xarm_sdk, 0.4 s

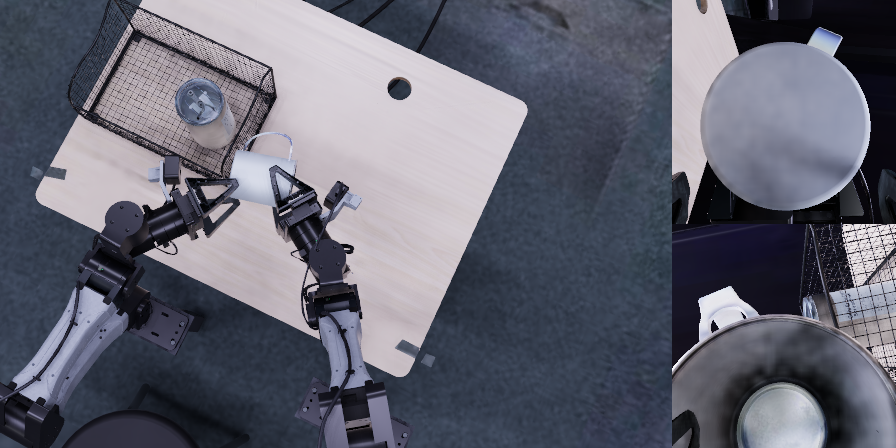R 308 68 220, 54 84 -6, -16 3 -99, 83. L 254 127 230, 79 -60 -15, 15 -5 99, 97. Camera 108 -142 1496, 14 7 -99, 44 -90 0
right.set_servo_cartesian([308.1, 67.9, 220.2, -93.4, 8.5, -33.3])
right.set_gripper_position(721)
left.set_servo_cartesian([254.3, 126.6, 229.7, 98.5, 3.1, 53.4])
left.set_gripper_position(843)

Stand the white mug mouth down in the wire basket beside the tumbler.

right.set_servo_cartesian([307.9, 67.9, 220.4, -93.3, 8.5, -33.3])
right.set_gripper_position(547)
left.set_servo_cartesian([276.3, 120.3, 221.5, 99.7, 3.5, 56.2])
left.set_gripper_position(850)
